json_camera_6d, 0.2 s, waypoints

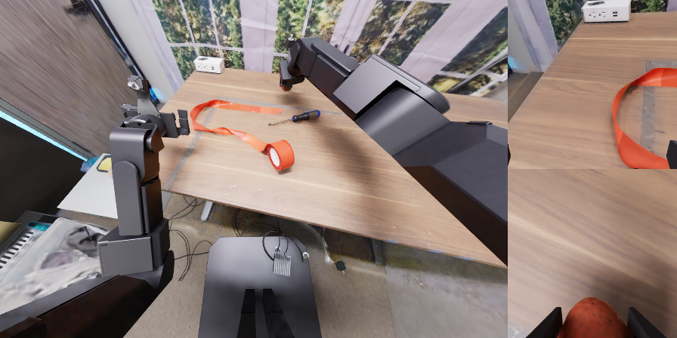R 133 -358 592, -13 -2 99, 97 -20 13, 39. L -256 -169 421, -8 -67 74, 99 4 14, 99. Base. Camera 400, 0 -50 -86
{"right": {"position": [0.133, -0.358, 0.592], "rotation": [-0.197, -0.979, -0.049, 0.971, -0.202, 0.127], "gripper": 0.039}, "left": {"position": [-0.256, -0.169, 0.421], "rotation": [0.123, -0.741, -0.660, 0.989, 0.040, 0.139], "gripper": 0.099}, "base": [0.000, 0.000, 0.000]}

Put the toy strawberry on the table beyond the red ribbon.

{"right": {"position": [0.144, -0.344, 0.621], "rotation": [-0.179, -0.984, -0.021, 0.977, -0.181, 0.112], "gripper": 0.028}, "left": {"position": [-0.256, -0.169, 0.421], "rotation": [0.123, -0.741, -0.660, 0.989, 0.040, 0.139], "gripper": 0.099}, "base": [0.000, 0.000, 0.002]}
